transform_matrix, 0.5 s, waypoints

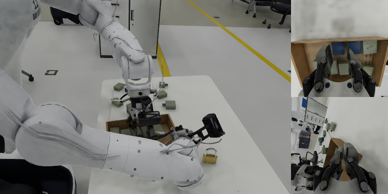R 543 -86 72, 28 88 -39, 38 -47 -79, 0. L 400 -80 58, 3 -42 -91, -100 -8 1, 43. Camera 344 -656 612, 10 83 -55, 99 -12 0
right matrix: 0.880 0.384 0.278 0.543 -0.070 -0.475 0.877 -0.086 0.469 -0.792 -0.391 0.072; gripper: 0.000
left matrix: 0.078 -0.997 0.028 0.400 -0.902 -0.082 -0.424 -0.080 0.424 0.007 -0.905 0.058; gripper: 0.043

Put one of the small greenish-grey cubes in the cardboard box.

right matrix: 0.889 0.371 0.268 0.538 -0.062 -0.483 0.873 -0.088 0.454 -0.793 -0.407 0.065
left matrix: -0.315 -0.934 -0.170 0.397 -0.831 0.358 -0.427 0.000 0.459 0.007 -0.888 0.087; gripper: 0.042
